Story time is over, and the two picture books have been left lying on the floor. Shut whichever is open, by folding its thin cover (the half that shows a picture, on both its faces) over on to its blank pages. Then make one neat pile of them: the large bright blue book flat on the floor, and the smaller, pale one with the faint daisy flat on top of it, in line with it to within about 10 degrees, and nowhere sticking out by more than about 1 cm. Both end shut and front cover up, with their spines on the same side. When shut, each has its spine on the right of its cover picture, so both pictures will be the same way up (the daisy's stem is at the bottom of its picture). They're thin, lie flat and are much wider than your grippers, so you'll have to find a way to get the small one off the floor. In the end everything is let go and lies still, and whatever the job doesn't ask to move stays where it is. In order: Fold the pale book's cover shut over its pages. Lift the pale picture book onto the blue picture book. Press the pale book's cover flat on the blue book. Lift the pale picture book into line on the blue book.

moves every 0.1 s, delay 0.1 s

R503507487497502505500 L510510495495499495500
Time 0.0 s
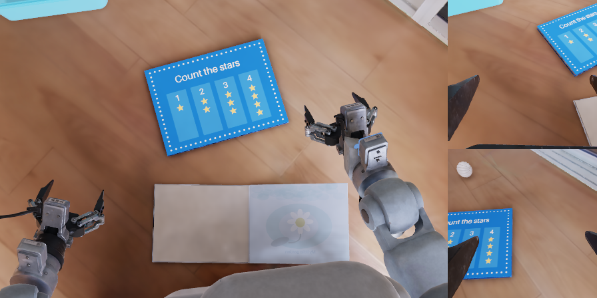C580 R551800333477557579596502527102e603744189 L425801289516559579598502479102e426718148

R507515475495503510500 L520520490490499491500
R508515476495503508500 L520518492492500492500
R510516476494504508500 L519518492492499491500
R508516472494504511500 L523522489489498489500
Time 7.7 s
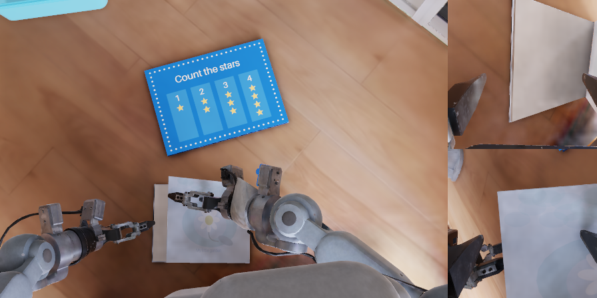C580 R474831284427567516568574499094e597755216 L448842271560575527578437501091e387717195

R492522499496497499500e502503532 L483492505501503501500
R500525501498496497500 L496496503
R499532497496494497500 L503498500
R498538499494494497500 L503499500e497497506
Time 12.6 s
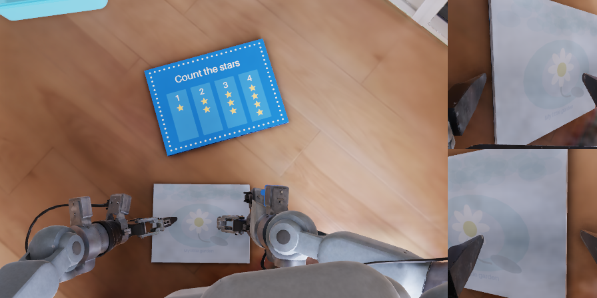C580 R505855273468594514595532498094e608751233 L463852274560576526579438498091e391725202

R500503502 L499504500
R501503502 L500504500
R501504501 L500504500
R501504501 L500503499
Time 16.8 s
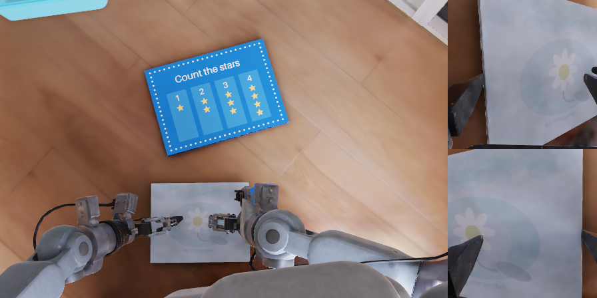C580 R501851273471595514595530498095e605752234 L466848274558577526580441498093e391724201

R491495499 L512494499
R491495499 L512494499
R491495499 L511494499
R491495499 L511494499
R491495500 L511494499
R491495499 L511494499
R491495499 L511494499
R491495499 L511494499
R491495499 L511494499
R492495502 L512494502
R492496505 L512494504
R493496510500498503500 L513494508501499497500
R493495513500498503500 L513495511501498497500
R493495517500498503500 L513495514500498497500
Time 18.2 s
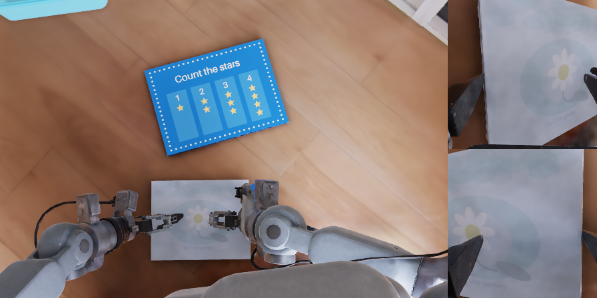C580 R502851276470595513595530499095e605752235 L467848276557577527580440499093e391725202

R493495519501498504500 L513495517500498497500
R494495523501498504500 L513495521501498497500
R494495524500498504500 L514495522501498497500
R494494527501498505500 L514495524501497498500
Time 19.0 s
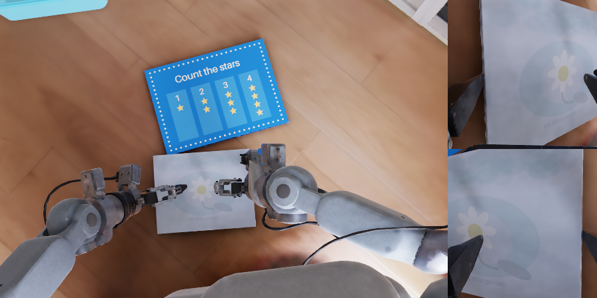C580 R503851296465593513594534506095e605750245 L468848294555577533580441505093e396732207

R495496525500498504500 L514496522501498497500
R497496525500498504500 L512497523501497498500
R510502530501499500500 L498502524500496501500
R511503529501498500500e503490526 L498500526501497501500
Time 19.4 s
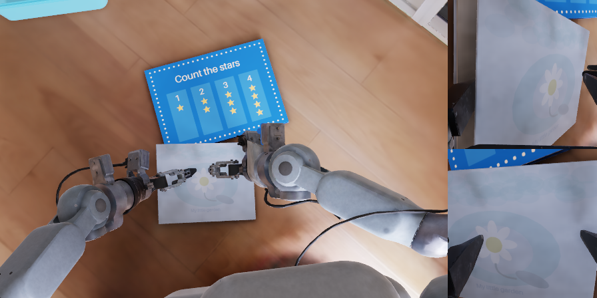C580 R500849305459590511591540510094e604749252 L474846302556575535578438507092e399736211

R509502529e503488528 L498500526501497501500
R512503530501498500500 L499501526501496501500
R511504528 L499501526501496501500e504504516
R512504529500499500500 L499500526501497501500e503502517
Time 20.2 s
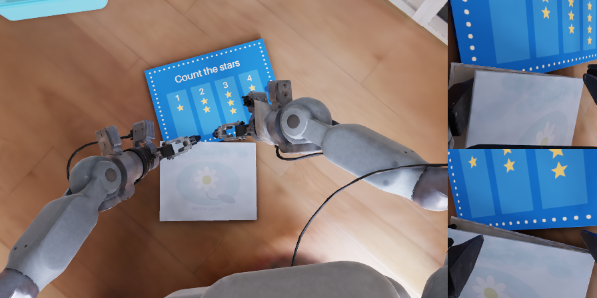C580 R502848324454588509588545516094e603742269 L476847319553574541577438512092e404741220

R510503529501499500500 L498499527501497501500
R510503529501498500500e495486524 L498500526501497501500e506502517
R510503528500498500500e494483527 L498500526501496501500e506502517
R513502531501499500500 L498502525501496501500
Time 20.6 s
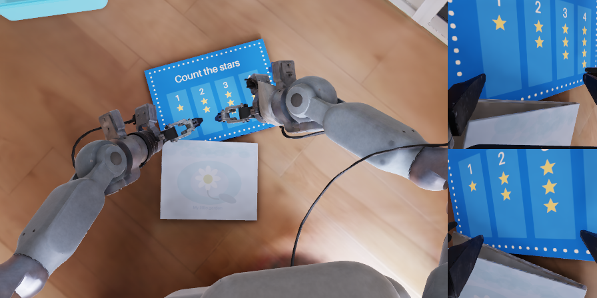C580 R503848336451587508586547519094e599738277 L477846331551574545577438515092e408743227

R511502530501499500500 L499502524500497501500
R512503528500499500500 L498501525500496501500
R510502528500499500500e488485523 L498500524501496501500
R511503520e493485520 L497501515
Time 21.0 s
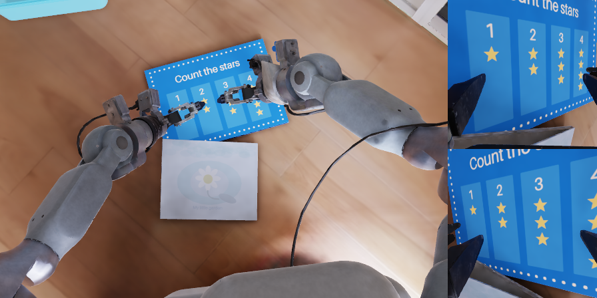C580 R503847346448585506584550521094e595734284 L479846340549574547576438518092e412745232

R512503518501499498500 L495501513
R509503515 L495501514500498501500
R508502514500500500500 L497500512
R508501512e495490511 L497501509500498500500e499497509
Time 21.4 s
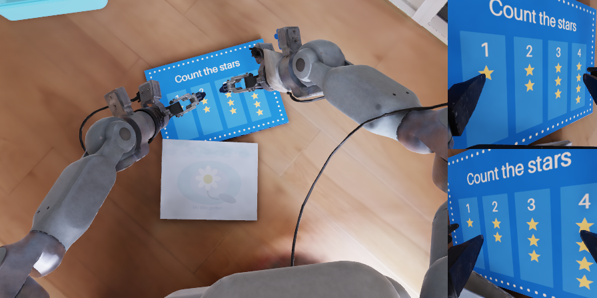C580 R504847351447585506583550523094e591731289 L479846344548573548576438519092e414745235

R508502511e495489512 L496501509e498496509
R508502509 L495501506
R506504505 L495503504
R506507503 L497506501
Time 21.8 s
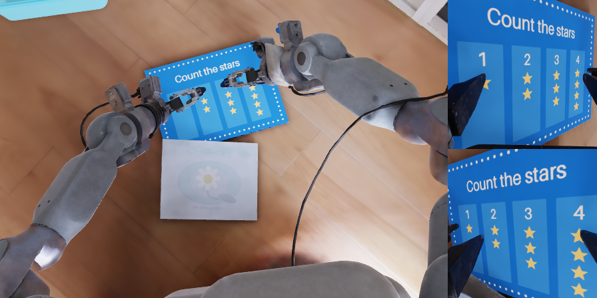C580 R505848353448585506584550523094e589728292 L479847346548573549576438520092e414745237

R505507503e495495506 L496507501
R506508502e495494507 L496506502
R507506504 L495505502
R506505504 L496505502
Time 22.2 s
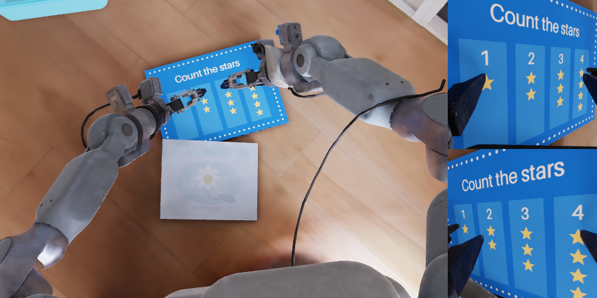C580 R505850353448585505583550523094e587728293 L479849346548573548576438520092e415745238

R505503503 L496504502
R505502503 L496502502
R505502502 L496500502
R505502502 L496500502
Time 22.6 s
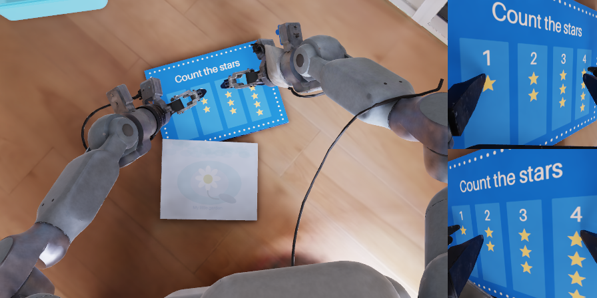C580 R505851353448585506584550523094e586728294 L479850346548573548576438520092e415746238

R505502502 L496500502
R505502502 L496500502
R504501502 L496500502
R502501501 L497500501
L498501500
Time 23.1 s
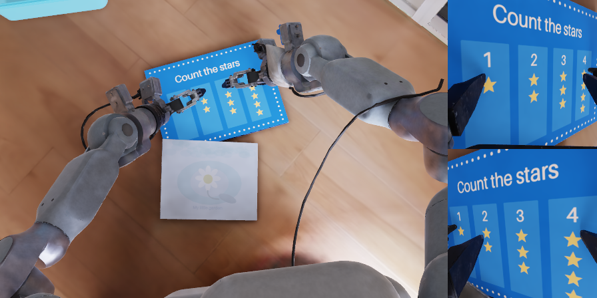C580 R506851354448585506584550522094e587727293 L479850346547574549576438520092e415745238

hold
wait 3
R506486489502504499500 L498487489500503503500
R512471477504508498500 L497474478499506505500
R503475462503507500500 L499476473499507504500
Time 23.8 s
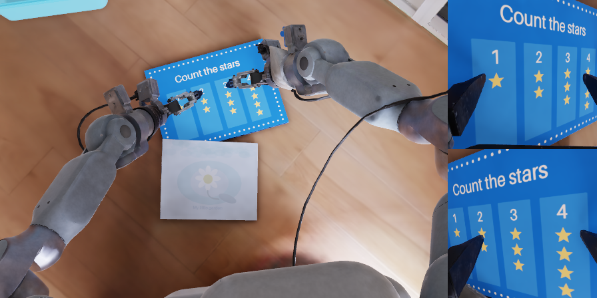C580 R513847352453587513588545517094e595727291 L475846342545577546580442519092e411744236

R488485456503504502500 L501485472500507503500
R488494463501502501500 L500495475499505503500
R495498467501504500500 L498501474499505503500
R496498468502506500500 L497502471499506503500
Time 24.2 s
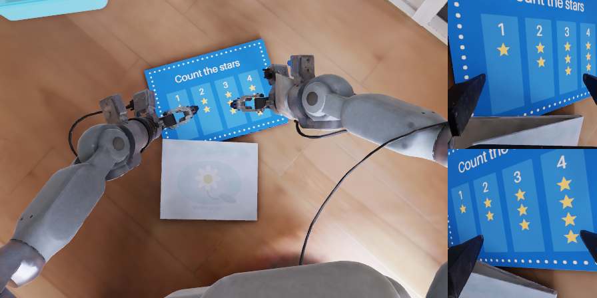C580 R511844339454586521589544513094e608726283 L474842333544579543583446513092e404739230

R496501462501504500500 L494504471499505503500
R496501462502504500500 L496503471499505503500e486488493
R497501462502505499500 L495503469499506503500e485486494
R497502462501504499500 L495503471499506503500
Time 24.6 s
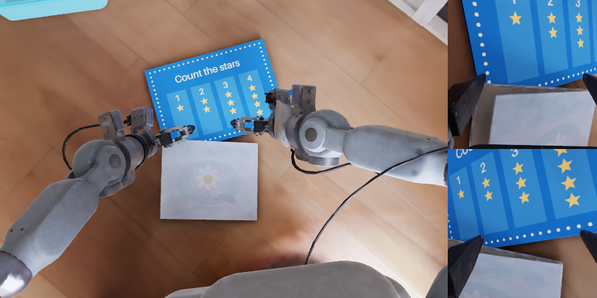C580 R512845325457586527590542507094e613729276 L471844321543582538587451507092e399735226

R496500464501504500500e508511478 L495503473499505503500
R498501465502505500500e507512476 L496503471499505503500
R498501465501505500500 L495503473499505503500
R497500478 L499502483499503502500
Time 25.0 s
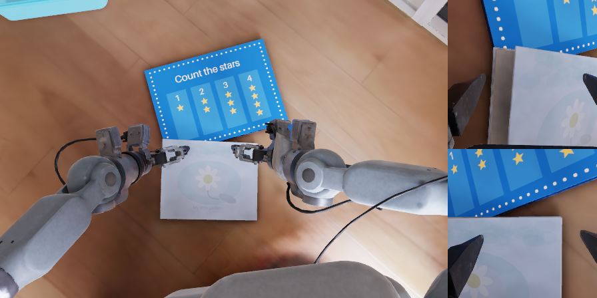C580 R512846312460586532591541502094e616732269 L468846310541584535590456502092e395731223

R498499484501502500500 L500501486499502501500
R500499486502503499500 L499501485499503501500
R499501480 L497502485499503501500
R498501485500501500500 L500501488
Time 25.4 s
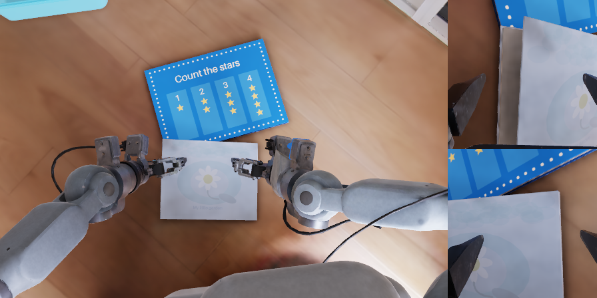C580 R512846307462586535591541501094e617734266 L466846306540585533590457500092e393730221

R499500490500502500500 L500501489500502501500
R499500490 L501501490e496495502
R498499491501501500500 L501501492499501501500e496495503
R499499492 L500500493
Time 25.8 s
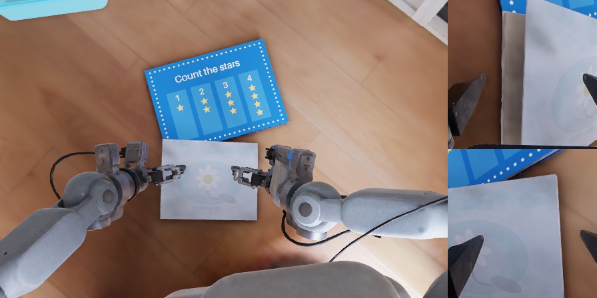C580 R513847303463585537592540499094e617735265 L466847302539586532591459499092e392728220

R498500490 L500499494500502500500
R498499493500501500500 L500501493
R499499496e500503494 L501501495
R498499498e500503495 L502500497
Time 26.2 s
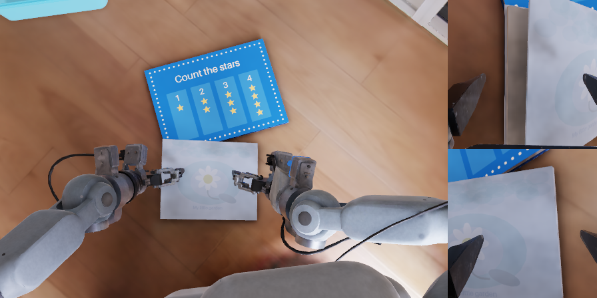C580 R513847300464585537592540498094e617735263 L465847301540586531591459497092e391727220

R498499500 L502500498
R498499500 L502500498
L502500498
L502500499
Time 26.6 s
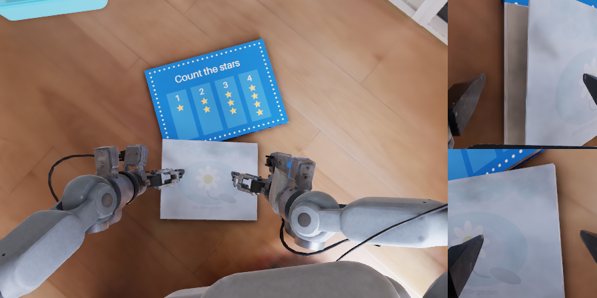C580 R513847300464585537592540498094e617736262 L465847300540586531591459497092e391727220

hold
hold
R497507498 L504507497
R495513496 L507513495
R496515495 L507515492
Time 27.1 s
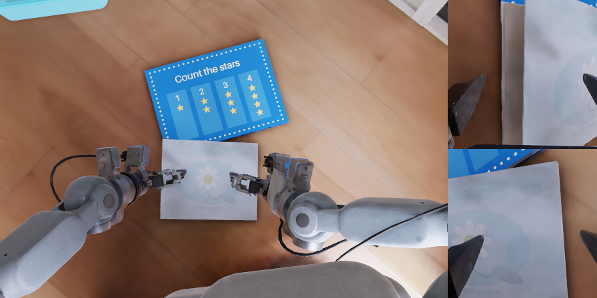C580 R511849299463585537591540498094e616737262 L467849300540586531591459497092e392728220

R500512497 L503511495
R500511499 L501510498
R501510500 L500510500
R501509499 L500509499
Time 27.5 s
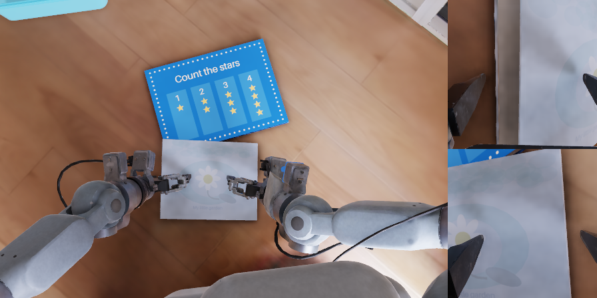C580 R510853298463585537592540498094e613739261 L469853298540586531591459497092e394730221

R501508500 L499508500
R501506500 L499506500
R501505500 L498505500
R501505500 L499504500
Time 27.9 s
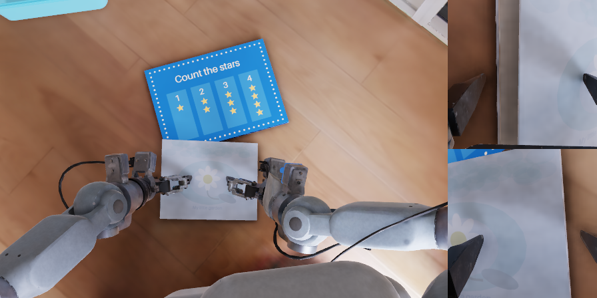C580 R510855298464585537592540498094e612740261 L469855298540586531591459497092e395732221

R501504500 L499504500
R502505500 L499504500
R502505500 L499505500
R501503500 L499503500
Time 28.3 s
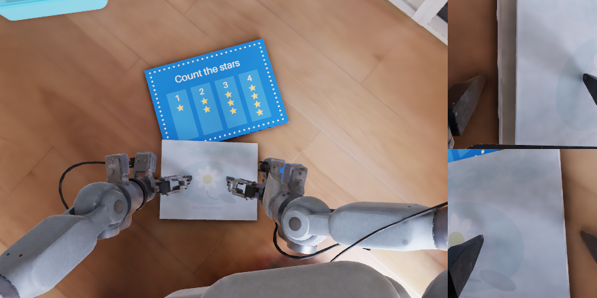C580 R509856298463585537591540498094e612741261 L469856298540586531591458497092e396732221

R502503499 L498502500
R503503499 L497503499
R503503499 L498503499
R503503499 L497503499
R503503499 L497502499
R503503499 L497502499
R503503499 L497502499
R503503499 L497502499
R503503498 L498502499
R503503498 L498502499
R503503498 L498502499
R503503498 L498502499
R499501499 L502501498
R495500499 L506500498
R493500499 L507500498
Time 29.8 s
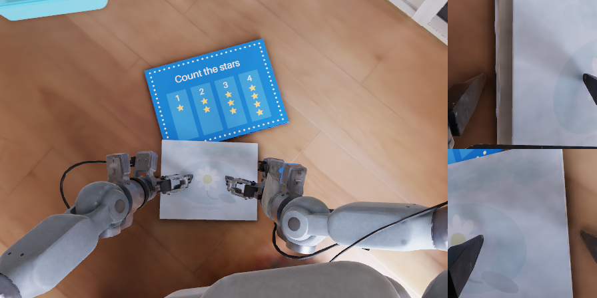C580 R508856298464585538592540498094e611741261 L470856299540586532591459497092e396733222

R493500499 L509500497
R495500500 L509500497
R495500500 L509500497
R494500501 L509499496
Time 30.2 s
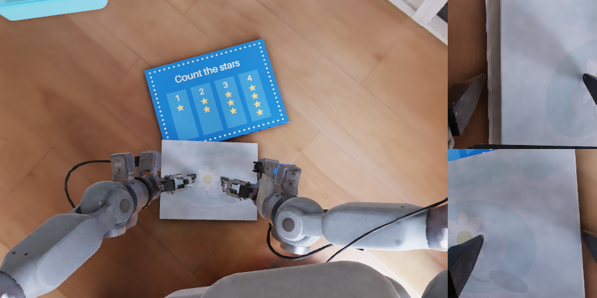C580 R506856298463585538592540498094e609742262 L472856299540586532591459497092e397734222

R493500501 L509499496
R494500501 L510499496
R492500500 L512499497
R493498500 L512497496
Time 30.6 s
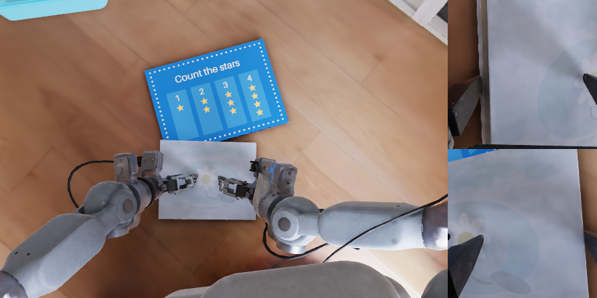C580 R505856299465585538592539497094e608743262 L472856299538587532592461497092e397734222

R494497499 L512496496
R494493498 L512492496
R494488498 L512488496
R493485499 L511485498
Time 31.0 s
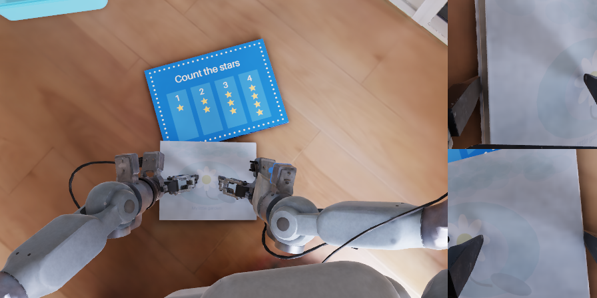C580 R506856298466586537592538497094e608742262 L473855298538587531592461498093e397734222

R491483501 L509484500
R491483501 L509484501
R491483502 L509484501
R491487502e503500497 L509488501
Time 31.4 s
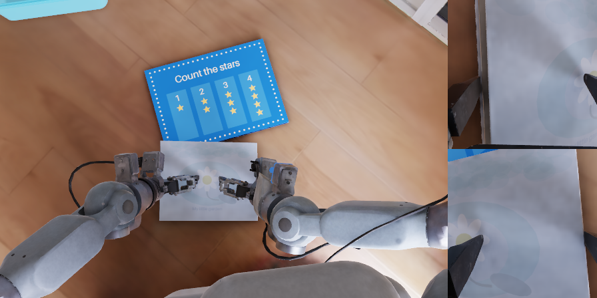C580 R506852298466586537592538497094e609741262 L473851298538587531592461498093e396732221

R492490502e501501496 L509492501
R492493500 L510494500
R492493501 L509495500
R490493501 L507496500
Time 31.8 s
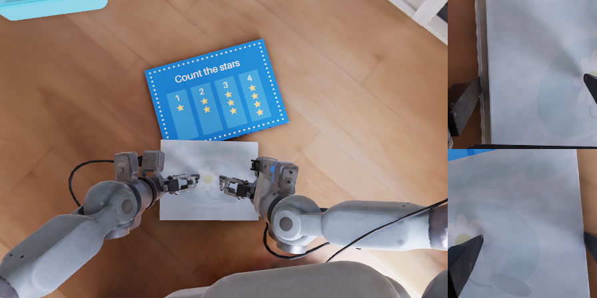C580 R506851298466586537593538497094e610741262 L474850298538587531592460497093e395732221

R490493501 L506497500
R490493501 L506497500
R490493501 L506498500
R490493501 L506498500
R490493501 L506498500
R490493501 L506498500
R490493501 L506498500
R490493501 L506498500
R490493501 L506498500
R490493501 L506498500
R490493503 L506497502
R490493506501498502500 L507497504500500499500
R491493510501498503500 L507497508500499499500
R491493513501498503500 L508498510500498499500
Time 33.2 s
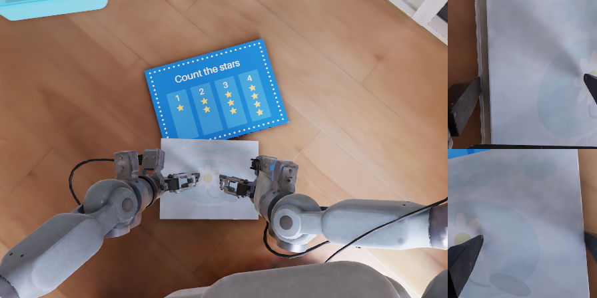C580 R506851299465586537592538498094e610741263 L474850300538587531592461498093e395732221

R492492517500497502500 L508498513
R491492520500497502500 L507497515500498499500
R492491525501497503500 L507496519500497498500
R492492526501496503500 L508497520500497498500
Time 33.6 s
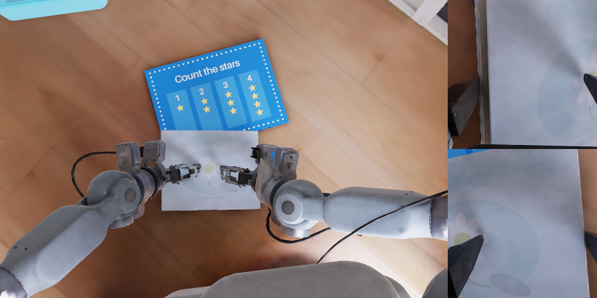C580 R506851306464587535593538501094e610739266 L474849305537587532592461502093e398734224

R492492527501496502500 L508498522500496499500
R493493527501496502500 L508498522500496499500
R491493526501496503500e496499506 L507498522501497499500
R491493526501496503500e495500505 L506498523501497499500
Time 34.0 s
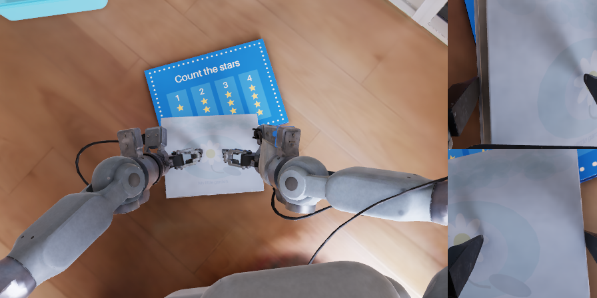C580 R507850316462586533592538506094e609737269 L475849314535587534592460506093e401737227

R491494526501496502500 L506498523500497499500
R491494526500496502500 L506498523500496499500
R491494526500496503500 L505498523500496499500
R491494526501496502500 L506499523500497499500
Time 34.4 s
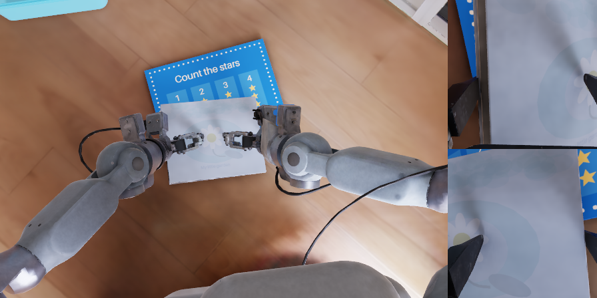C580 R508850327460586531592538511094e608736273 L476849322534587536591460511093e404739231

R492494524500496502500 L506499523501497499500
R491494524500496502500 L505498523501496500500
R492495525500496502500 L505498523500496500500
R492495525501496502500e490500508 L505498524500496499500
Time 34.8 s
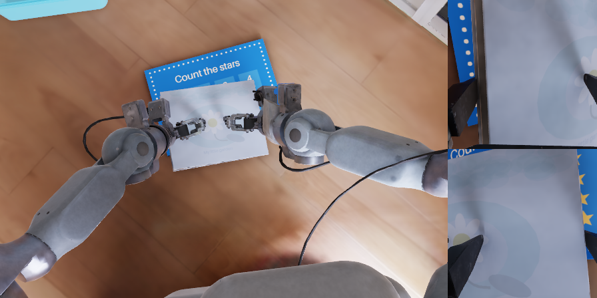C580 R508850335459586529591538515094e605735276 L477849329532587537591460515093e408741235

R492494525501496502500e489501507 L505498524501496499500
R491495524500496503500 L504499523501496499500
R492495525500496502500 L505498524500496499500e510501517
R492495524500496502500 L505498524500497500500e510500518
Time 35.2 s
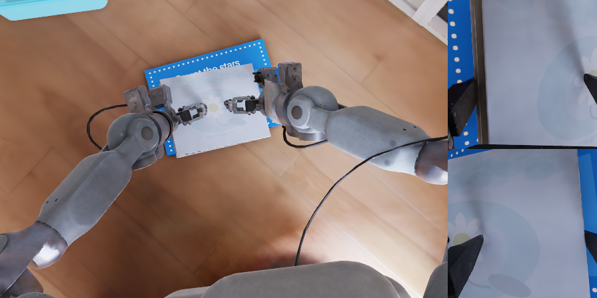C580 R508850347457586527590538520094e601734280 L478849339530587539589460521093e412743240

R491495514500497502500 L503498516
R492496511 L503499512501498499500
R491497510500497502500 L503500512
R492496509 L503498511
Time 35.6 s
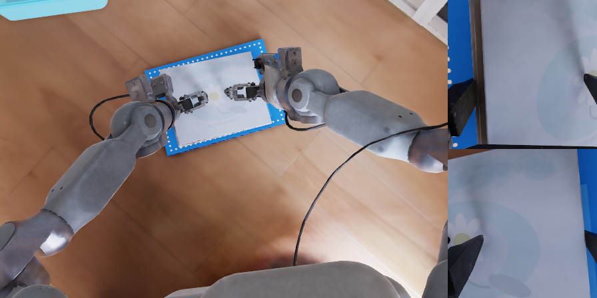C580 R508850353456586526589539523094e598733283 L478849344529587540589460523093e415743244

R493496507 L503497510500498500500
R492496505 L502499508
R492498504 L503501507
R491500501 L501504505
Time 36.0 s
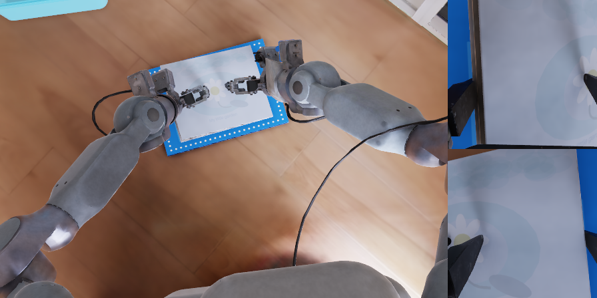C580 R508850356456586526589539523094e596733285 L479849346528587540588460524093e417744246

R491500499 L501503502
R491500498 L501503502
R491501498 L501504502e500497505
R491502498 L501505502e500497505
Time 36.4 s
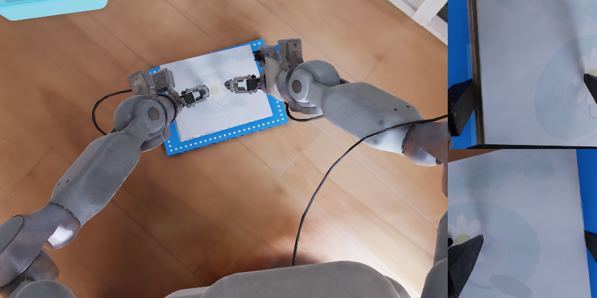C580 R508851356456586526589539524094e595733285 L479851347528587540588460525093e417744247

R491501498e495498505 L501504502
R491499497e496497505 L501502502
R492497498 L502500503
R491496499 L501499503
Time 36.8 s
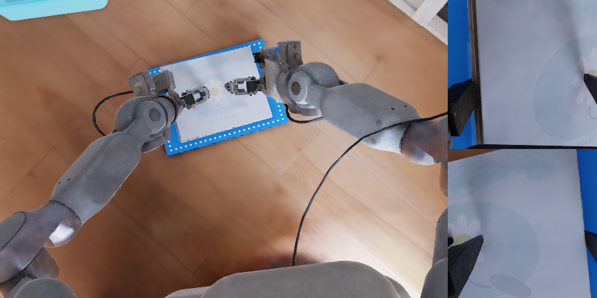C580 R508852355456586526589539524094e594733286 L479853346528587540588460524093e418743248

R491496499 L501498503
R491496499 L501498503
R491496499 L501498503
R492497498 L501499502
R492497498 L501499502
R493498498 L502499502
R494498498 L502498501
R494498498 L502498501
